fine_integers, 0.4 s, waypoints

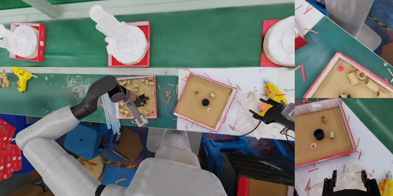R 298 -296 118, 31 56 -77, 87 -49 -1, 54. L 218 212 19, -28 -30 -91, -73 68 0, 11. Camera 324 51 762, -9 19 -98, 14 -97 -20
29820,-29605,11796,-23002,-13489,-8235,5379,21794,21153,1888,11026,-25184,2338,1086

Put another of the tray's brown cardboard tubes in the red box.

29814,-29594,11783,-23001,-13492,-8231,5468,21917,20412,5992,11455,-25012,2424,484
